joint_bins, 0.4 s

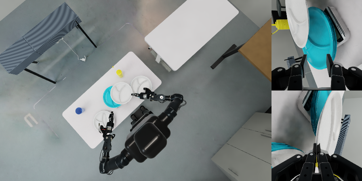R joints 1 -34 48 106 -54 -3 -15, 341 -148 134, 66 53 -53, 41 33 85, 4. L joints -6 41 -44 -107 47 -2 14, 335 153 167, 58 -59 -56, -39 40 -83, 39. Camera 261 -131 1461, 7 -6 -100, -68 -74 0

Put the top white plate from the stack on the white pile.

153 148 121 107 128 139 122 0 108 100 139 151 136 126 134 117
